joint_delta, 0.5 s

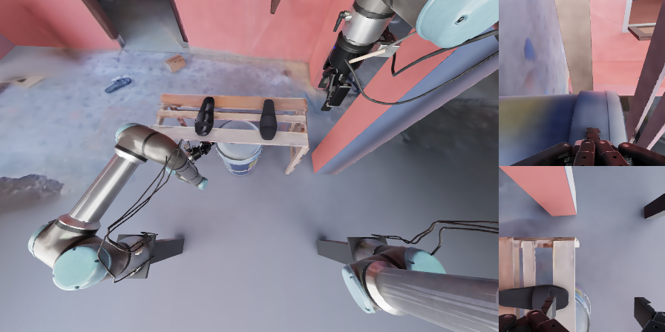R joints 107 -83 74 -82 -90 -69, 482 -217 810, 0 1 -100, -100 6 0, 88. L joints 66 -4 94 -262 -113 93, 630 247 297, 66 -74 -13, 9 -10 99, 0. Camera 104 4 1178, 38 1 -92, 1 -100 -1

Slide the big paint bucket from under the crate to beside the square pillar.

R500500500500500500499 L483495527478513498501
